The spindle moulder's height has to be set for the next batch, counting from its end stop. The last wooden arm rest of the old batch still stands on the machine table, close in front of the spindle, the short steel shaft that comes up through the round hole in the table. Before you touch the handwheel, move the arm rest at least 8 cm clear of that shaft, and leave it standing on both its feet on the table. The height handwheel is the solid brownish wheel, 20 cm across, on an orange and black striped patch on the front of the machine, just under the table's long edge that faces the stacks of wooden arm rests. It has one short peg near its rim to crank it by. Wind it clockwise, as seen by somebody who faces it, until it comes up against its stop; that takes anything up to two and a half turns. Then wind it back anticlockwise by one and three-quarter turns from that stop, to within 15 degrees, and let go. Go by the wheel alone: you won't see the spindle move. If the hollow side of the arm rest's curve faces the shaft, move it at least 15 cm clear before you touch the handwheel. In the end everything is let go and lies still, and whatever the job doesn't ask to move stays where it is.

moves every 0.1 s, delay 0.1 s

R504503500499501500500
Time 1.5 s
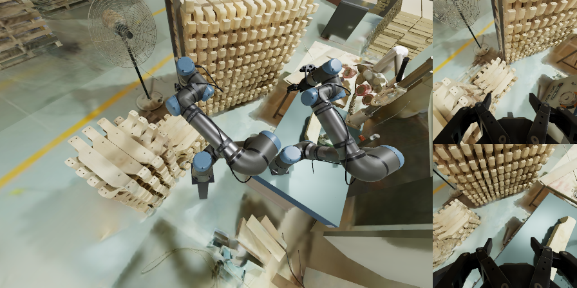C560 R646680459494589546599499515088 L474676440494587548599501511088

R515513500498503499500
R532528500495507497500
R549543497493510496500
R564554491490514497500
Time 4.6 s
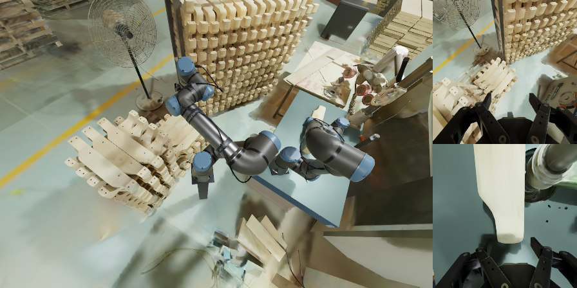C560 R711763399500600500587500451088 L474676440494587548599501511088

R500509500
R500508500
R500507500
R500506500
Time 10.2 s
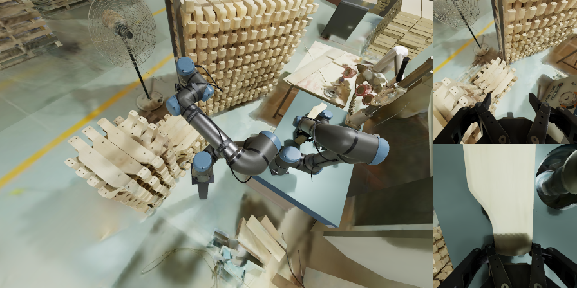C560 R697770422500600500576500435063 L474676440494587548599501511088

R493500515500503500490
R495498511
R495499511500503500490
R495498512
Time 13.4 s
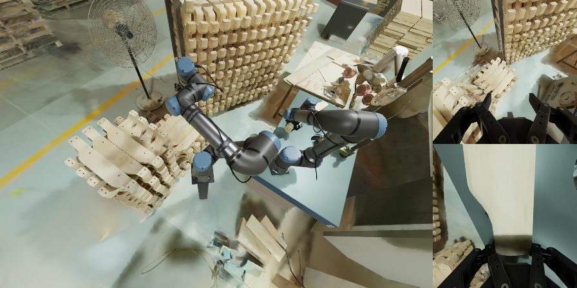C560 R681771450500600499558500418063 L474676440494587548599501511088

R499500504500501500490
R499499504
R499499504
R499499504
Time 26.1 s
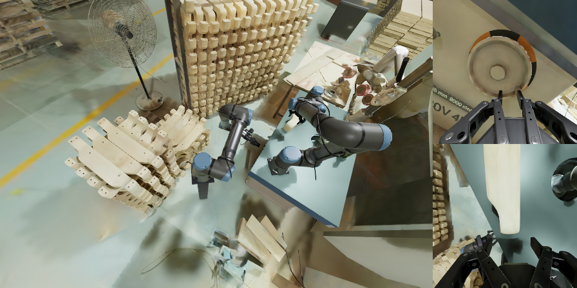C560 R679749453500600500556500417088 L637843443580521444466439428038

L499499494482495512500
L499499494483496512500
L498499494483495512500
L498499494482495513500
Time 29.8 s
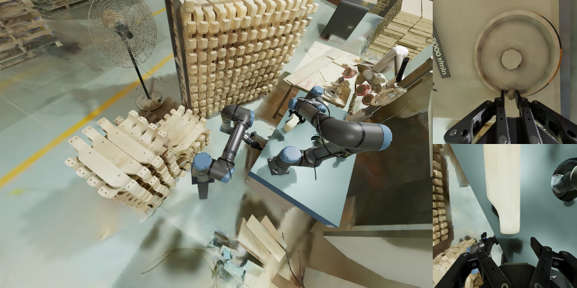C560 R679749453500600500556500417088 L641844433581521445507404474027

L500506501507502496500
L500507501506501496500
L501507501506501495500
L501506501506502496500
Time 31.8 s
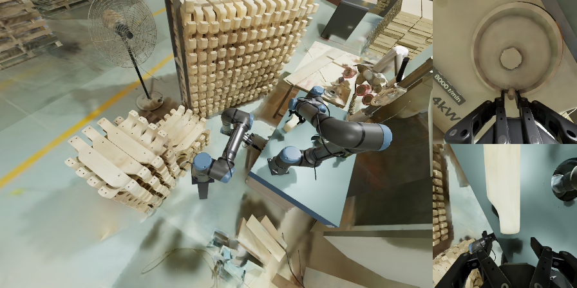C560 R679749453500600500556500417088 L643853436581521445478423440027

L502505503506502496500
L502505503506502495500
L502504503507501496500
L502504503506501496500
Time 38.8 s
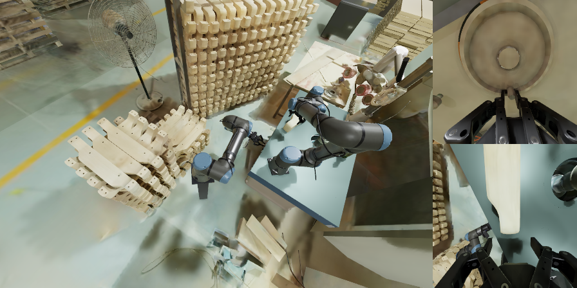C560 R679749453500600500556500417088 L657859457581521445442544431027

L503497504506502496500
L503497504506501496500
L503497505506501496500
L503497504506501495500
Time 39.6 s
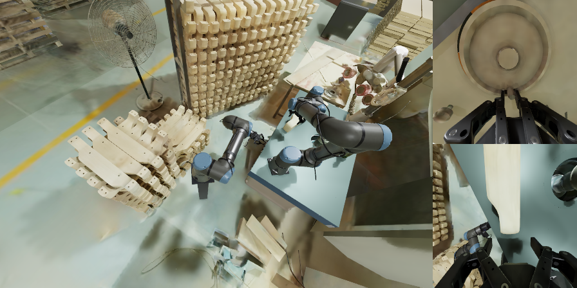C560 R679749453500600500556500417088 L659858459580521444444559441027

L503495504507502495500
L503494505506501496500
L503494504506501495500
L503494505507501495500
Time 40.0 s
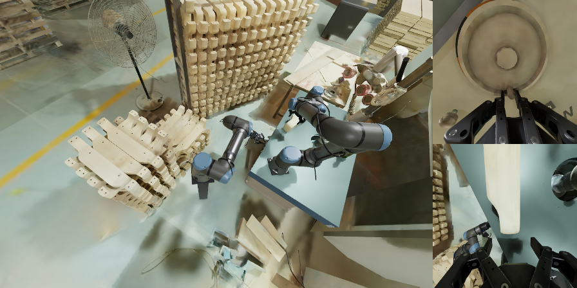C560 R679749453500600500556500417088 L660857460581521445447566447027

L504493505507502495500
L504493505507502496500
L504493505507502496500
L503493504507502496500
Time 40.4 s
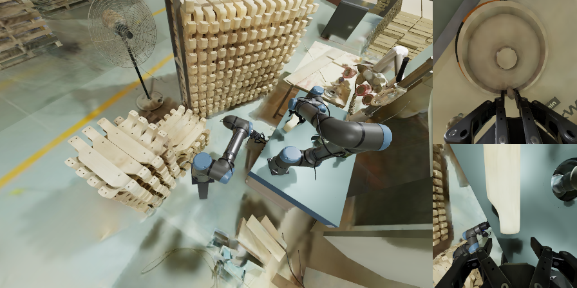C560 R679749453500600500556500417088 L660855462580521444449573454027

L503492505507502495500
L503492505507502495500
L504491505507501495500
L503491505507501496500
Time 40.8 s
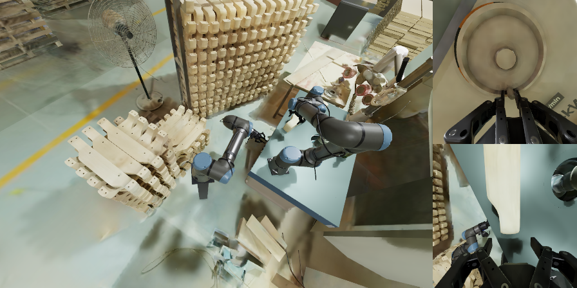C560 R679749453500600500556500417088 L661854463580521444453579461027

L503491504506501495500
L503492504506502495500
L503492504506502495500
L503493504507502496500
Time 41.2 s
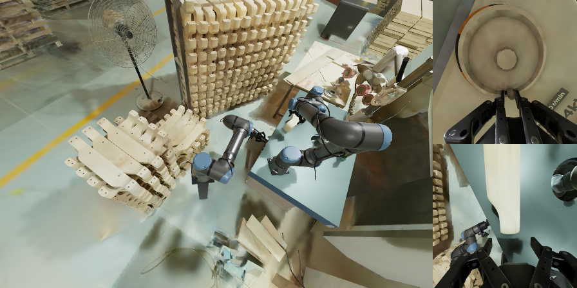C560 R679749453500600500556500417088 L662852464581520444457584468027

L502492503507502496500
L503491504507501495500
L502491504507501495500
L503492504507501495500
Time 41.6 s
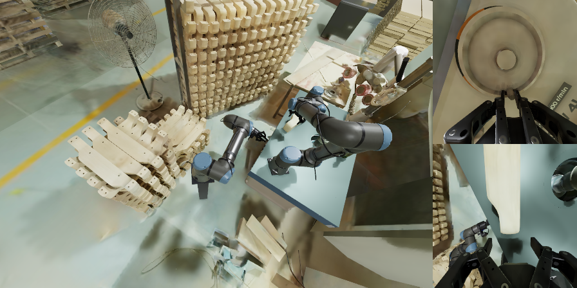C560 R679749453500600500556500417088 L662850464581520445461589477027

L502491503507502496500
L502491503507502496500
L502491503507502496500
L502492503506502495500
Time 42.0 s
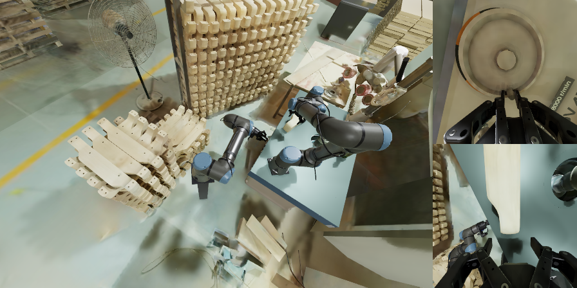C560 R679749453500600500556500417088 L663848465580521444465592484027

L502492502506502495500
L502491503506501495500
L502491503507501496500
L502491503507501496500
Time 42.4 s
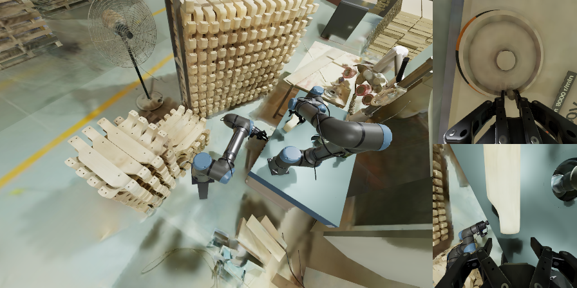C560 R679749453500600500556500417088 L663847465581520445470595491027

L502491502507502496500
L502491502507502495500
L502491502507502495500
L502491502507502495500
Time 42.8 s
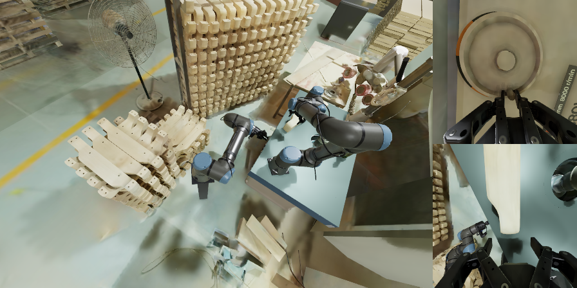C560 R679749453500600500556500417088 L663845466580521444475597500027

L502491502506502496500
L501491501506502496500
L501491501507501496500
L501491501507501495500
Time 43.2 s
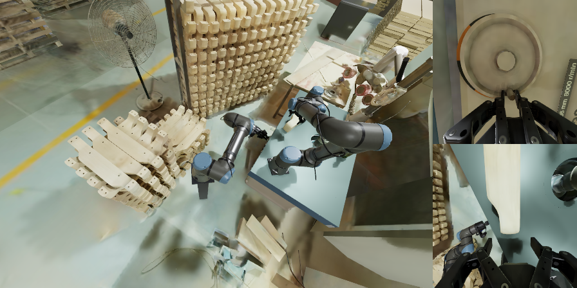C560 R679749453500600500556500417088 L663842466580521444480598508027

L501491501506501495500
L501491501506502495500
L501491502507502496500
L501492501507502496500
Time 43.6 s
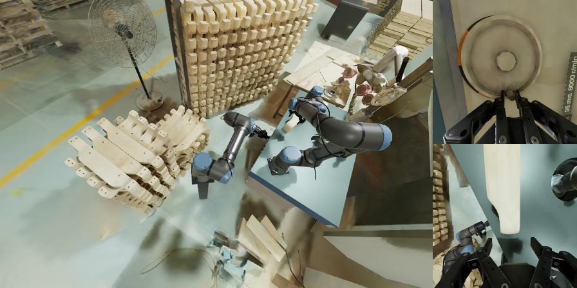C560 R679749453500600500556500417088 L663840466581521444486598516027

L501492501507502496500
L501491500507502495500
L500491500506502495500
L500491500506501495500
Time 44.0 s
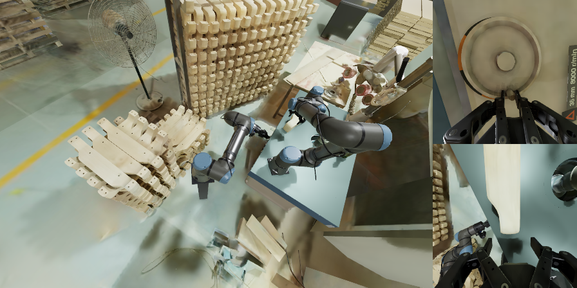C560 R679749453500600500556500417088 L663838466580521444493597525027

L500492500506501496500
L500491500507501496500
L500491500507502496500
L500492500507502495500
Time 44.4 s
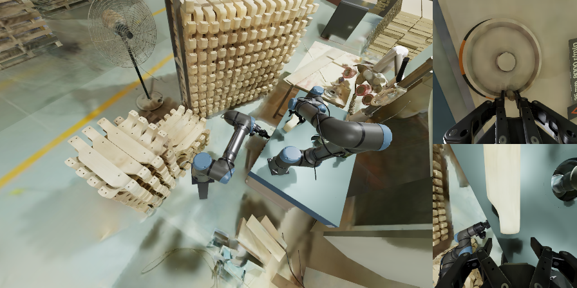C560 R679749453500600500556500417088 L663836465581521445498595533027

L500492500507502495500
L500492500507502495500
L500491500506501496500
L499492499506501496500
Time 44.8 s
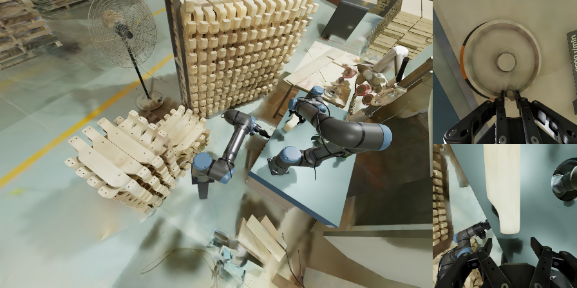C560 R679749453500600500556500417088 L663835465580521444503592539027

L499492499506501496500
L499492499507502495500
L499493499507502496500
L500494499504501497500
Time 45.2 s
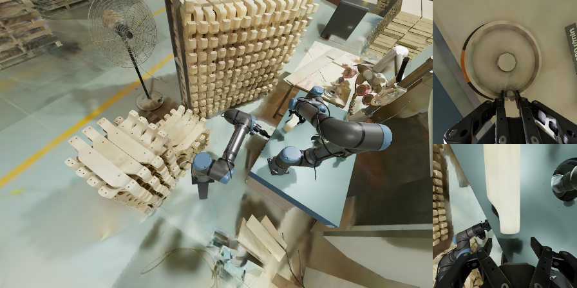C560 R679749453500600500556500417088 L662833464581521445509588546027

L500496500
L501497501
L501498501
L501498501
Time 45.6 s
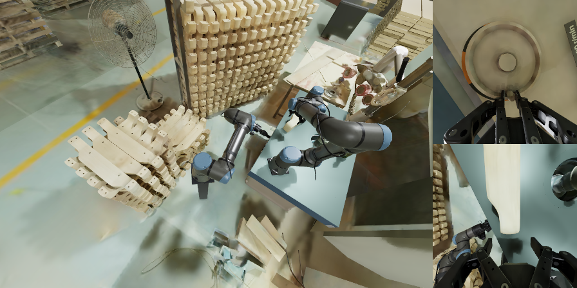C560 R679749453500600500556500417088 L662832464581520445510588547027

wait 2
L500497499503501499500
L499495499505502497500
L498494498507502496500
L499494498506502495500
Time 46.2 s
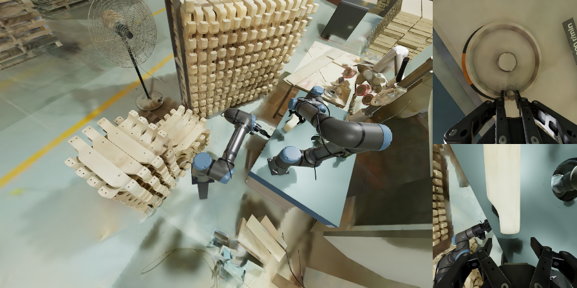C560 R679749453500600500556500417088 L662831464580521444513585551027

L498494498506501496500
L498494498506502496500
L498494498507501496500
L498494498507502495500
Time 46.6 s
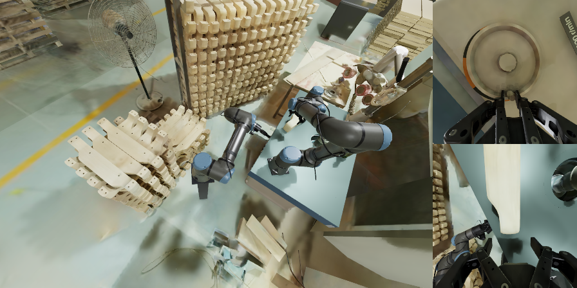C560 R679749453500600500556500417088 L661829463580521444519580557027

L498494498506501496500
L498494497506502496500
L498495498506502496500
L498495497507502495500
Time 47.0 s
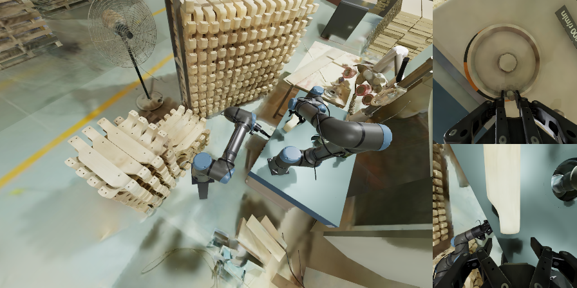C560 R679749453500600500556500417088 L661828462581521444524574563027

L498495497506502496500
L498494497506501496500
L498495497506502496500
L498495497507501496500
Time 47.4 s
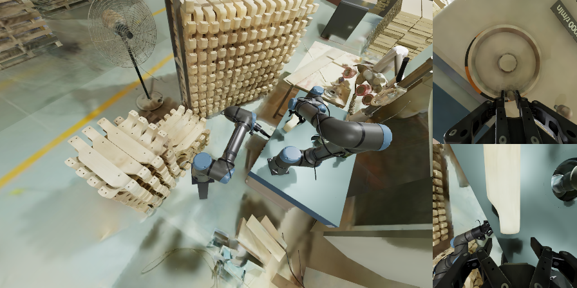C560 R679749453500600500556500417088 L660826461581521445529568568027

L498495497507502496500
L498495497506502496500
L497495497506502495500
L497495497506501495500
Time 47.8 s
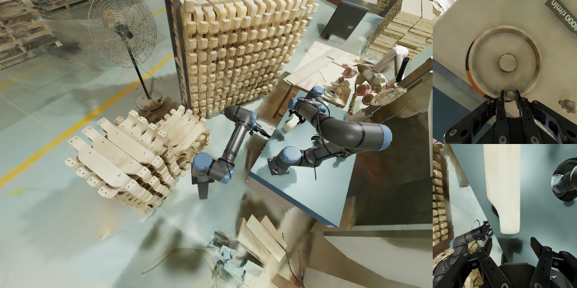C560 R679749453500600500556500417088 L659825460580521444534560572027

L497495497507501496500
L498496497506502496500
L497496497506502496500
L497496496506502496500
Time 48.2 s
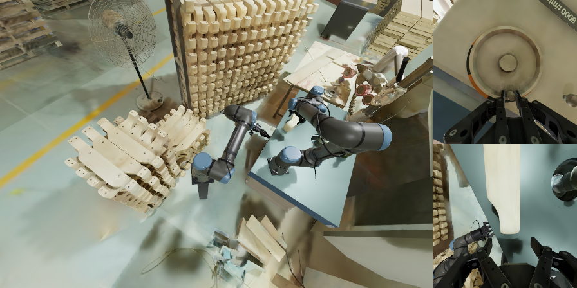C560 R679749453500600500556500417088 L658824458580520444539553576027

L497496496507501496500
L497497496507502496500
L497497496506502496500
L497497496506502496500
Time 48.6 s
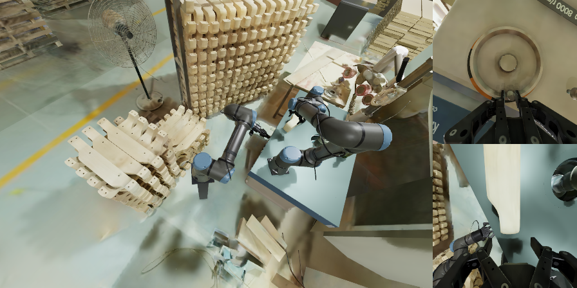C560 R679749453500600500556500417088 L657823457580521444543544579027

L497497496506501496500
L497497496506501495500
L497497496506502496500
L497497496506502496500
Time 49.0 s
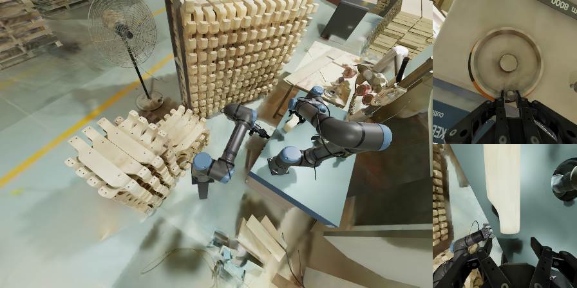C560 R679749453500600500556500417088 L656822456581520445547536581027

L497497496507502496500
L497497495507502495500
L497497495506502496500
L496498495506502496500
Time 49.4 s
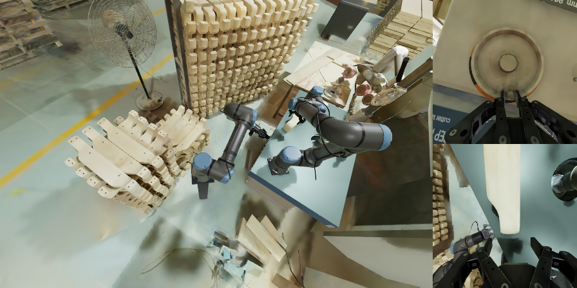C560 R679749453500600500556500417088 L655821454580521444551525582027

L496498496506501496500
L496498496507501496500
L496498496506501496500
L497499496506502496500
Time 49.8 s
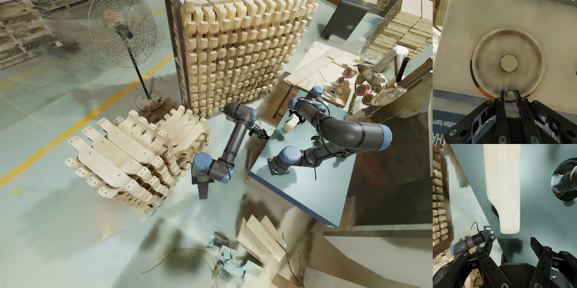C560 R679749453500600500556500417088 L654821452581521445553517583027

L497499496506502496500
L496499495506502496500
L496498495506502496500
L496499495506502496500
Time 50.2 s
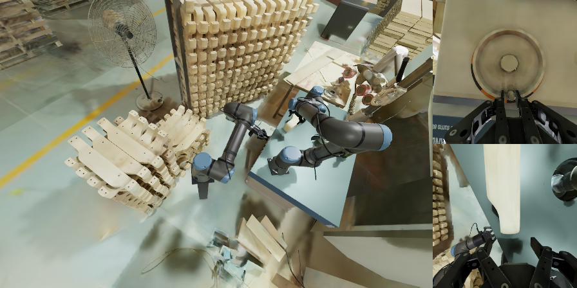C560 R679749453500600500556500417088 L653821451581521444555508583027

L497499496506502496500
L496499495507502496500
L496500495506502496500
L496500495506501496500
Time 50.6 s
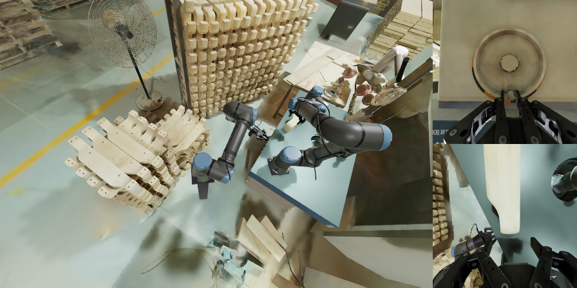C560 R679749453500600500556500417088 L652820449580521444557498582027

L497500496506501495500
L496500495506502496500
L496500495506502496500
L496500495506502496500
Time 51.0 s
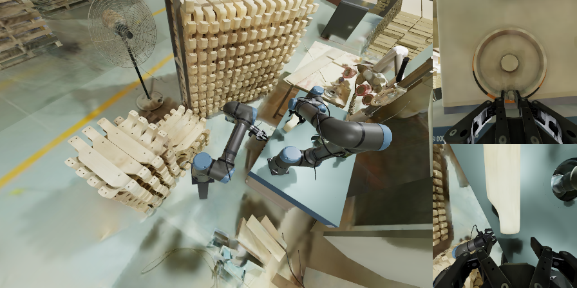C560 R679749453500600500556500417088 L651821447581521444559488580027

L497500495507501496500
L497500495507502496500
L496501495506502496500
L496501496506502495500
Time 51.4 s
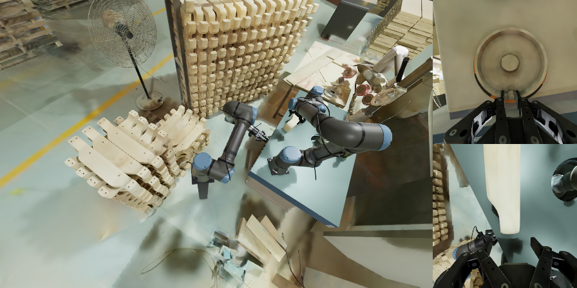C560 R679749453500600500556500417088 L650821446581521444559478577027

L496501496506502496500
L496502495506501496500
L496502495506502496500
L497502495506502496500
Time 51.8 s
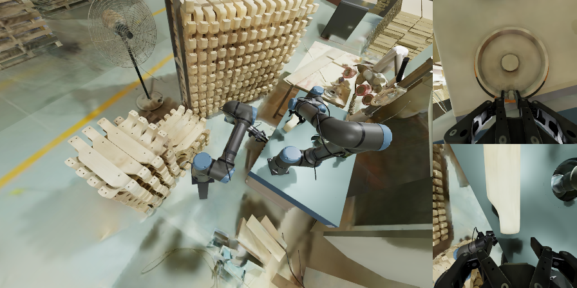C560 R679749453500600500556500417088 L648821444581521445559470575027

L497502496506502496500
L497502496506501496500
L496502495506501496500
L496502495506502496500
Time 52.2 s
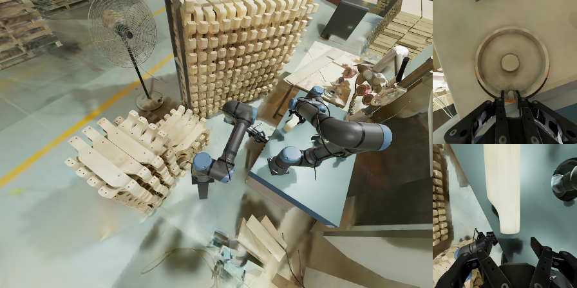C560 R679749453500600500556500417088 L648822443581520445558461571027

L497501497504502498500
L498501498504501498500
L498501498504501498500
L498501497504501497500
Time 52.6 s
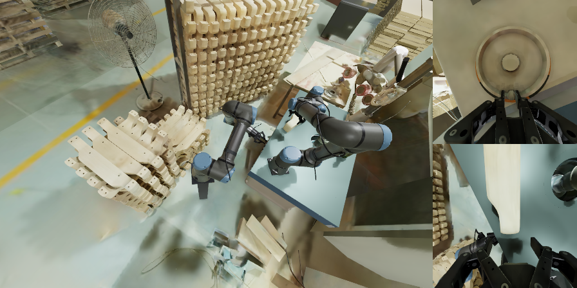C560 R679749453500600500556500417088 L647823442581521445558455568027

L498501497503501497500
L498501498503501498500
L497502497503501498500
L497502497503501499500
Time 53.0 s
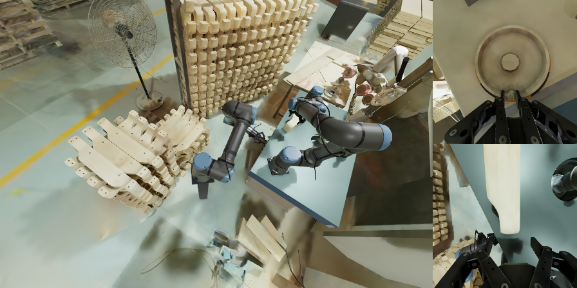C560 R679749453500600500556500417088 L646823441581521444558451565027

L498502497503501498500
L498502498503501498500
L498502498503501498500
L498502498503501498500
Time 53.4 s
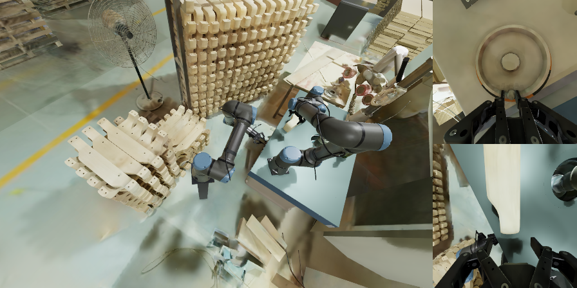C560 R679749453500600500556500417088 L646823440581521444557446563027

L498502498
L498502498502501499500
L498503498502500499500
L498503497503501498500
